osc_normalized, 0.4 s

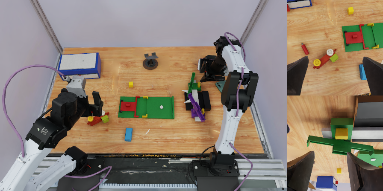R 451 -291 100, 7 11 -99, -99 11 -6, 55. L 206 233 257, 87 -18 -46, -16 -98 7, 90. Camera -196 -4 958, 52 2 -85, 1 -100 -2

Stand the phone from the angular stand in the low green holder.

[0.216, -0.167, 0.094, -0.245, -0.361, -0.089, -1.00, 0.000, 0.000, 0.000, 0.000, 0.000, 0.000, -0.99]
